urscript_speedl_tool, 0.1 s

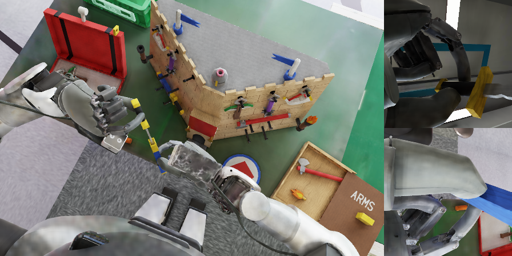R -73 651 92, -94 -2 -34, -30 53 79, 19, tips 97 102 120, 79 145 118, 44 105 59, 26 112 67, 5 111 69. L -99 530 160, 93 4 37, -34 49 80, 11, tips 46 -112 134, 37 -143 127, 12 -108 69, -7 -113 76, -29 -111 74. Camera 974, 0 97 24, 100 0 0

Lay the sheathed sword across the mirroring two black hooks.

speedl(in_tool([0.022, -0.001, -0.001, 0.00, 0.00, 0.00]), a=5) # right
rq_move(255) # right
set_thumb([0.000, 0.000, 0.000]) # right
set_index([0.000, 0.000, 0.000]) # right
set_middle([0.000, 0.000, 0.000]) # right
set_ring([0.000, 0.000, 0.000]) # right
set_little([0.000, 0.000, 0.000]) # right
speedl(in_tool([0.018, -0.003, -0.001, 0.00, 0.00, 0.00]), a=5) # left
rq_move(255) # left
set_thumb([0.000, 0.000, 0.000]) # left
set_index([0.000, 0.000, 0.000]) # left
set_middle([0.000, 0.000, 0.000]) # left
set_ring([0.000, 0.000, 0.000]) # left
set_little([0.000, 0.000, 0.000]) # left
